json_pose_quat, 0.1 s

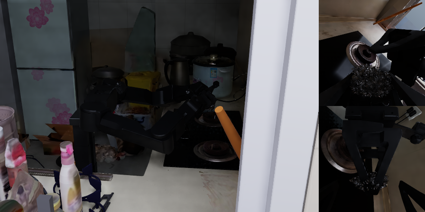R 656 60 161, 46 83 -32, 64 -6 77, 99. L 664 73 161, 22 -94 -25, -74 -33 59, 55. Base. Camera 532 -1693 793, -7 94 -34, 100 7 0
{"right": {"position": [0.656, 0.060, 0.161], "rotation": [0.034, -0.437, -0.686, -0.581], "gripper": 0.099}, "left": {"position": [0.664, 0.073, 0.161], "rotation": [0.516, 0.744, -0.265, 0.331], "gripper": 0.055}, "base": [0.000, 0.000, 0.000]}

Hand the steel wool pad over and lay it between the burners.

{"right": {"position": [0.660, 0.064, 0.161], "rotation": [0.033, -0.438, -0.685, -0.582], "gripper": 0.096}, "left": {"position": [0.664, 0.072, 0.161], "gripper": 0.016}}
